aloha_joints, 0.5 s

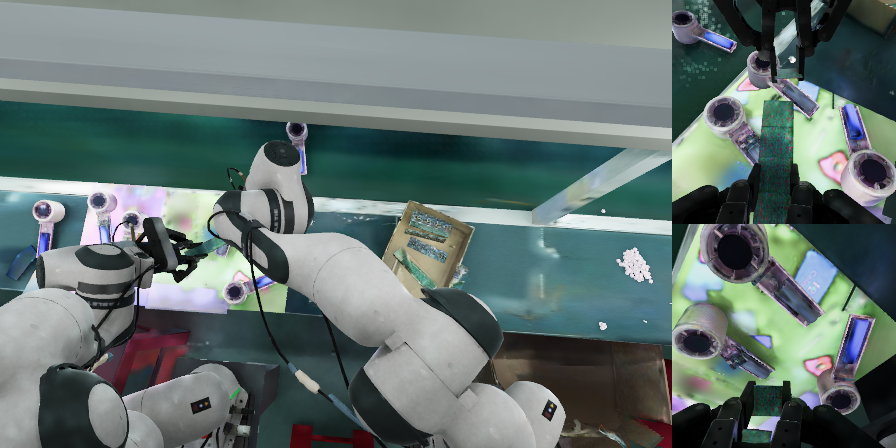R joints 56 32 -10 -101 41 130 72, 397 250 132, -25 34 -91, -80 -60 -1, 28. L joints 23 -10 6 -164 -61 135 141, 342 359 128, 31 -55 -78, -87 -49 0, 28. Camera 170 4 1181, 25 2 -97, 8 -100 0
[0.410, -0.176, 0.100, -2.863, -1.062, 2.362, 2.456, 0.32, 0.982, 0.564, -0.175, -1.761, 0.715, 2.276, 1.262, 0.31]

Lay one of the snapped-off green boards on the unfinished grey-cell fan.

[0.485, 0.041, 0.237, -2.765, -1.178, 2.066, 2.756, 0.00, 1.068, 0.638, -0.245, -1.703, 0.301, 2.271, 0.984, 0.00]
